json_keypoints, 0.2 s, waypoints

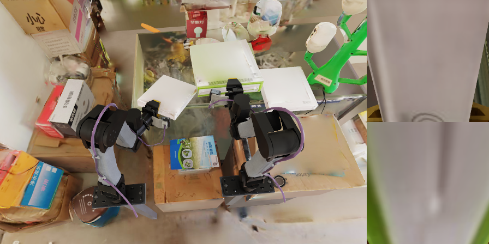R 400 -239 152, 100 -2 -9, 9 1 100, 47. L 372 83 69, 81 -54 -23, -20 11 -97, 31. Camera -168 -7 896, 47 -2 -88, -8 -100 -2
{"right": {"points": [280.0, -236.4, 162.5, 396.6, -239.5, 118.5, 402.4, -238.9, 185.5]}, "left": {"points": [275.4, 148.2, 96.4, 367.1, 85.8, 43.8, 377.6, 80.3, 93.8]}}

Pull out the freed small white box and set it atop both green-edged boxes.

{"right": {"points": [280.6, -236.4, 169.2, 400.1, -239.3, 153.3, 400.9, -239.2, 177.4]}, "left": {"points": [277.5, 146.8, 101.6, 373.2, 81.7, 68.5, 376.5, 79.6, 88.1]}}
